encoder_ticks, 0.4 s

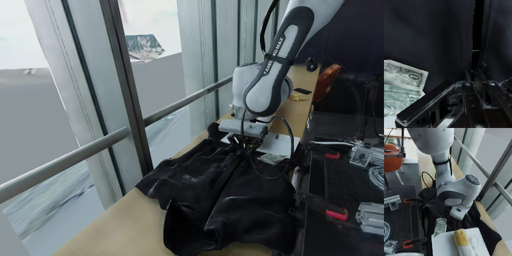R joints 0 38 -2 -122 3 160 81, 552 -33 -19, 0 -1 -100, 100 6 0, 11. Camera 345 571 404, 54 -73 -42, -82 -56 -8
2046,2483,2020,665,2086,3868,2974,11

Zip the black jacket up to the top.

2056,2480,2021,662,2085,3867,2982,0
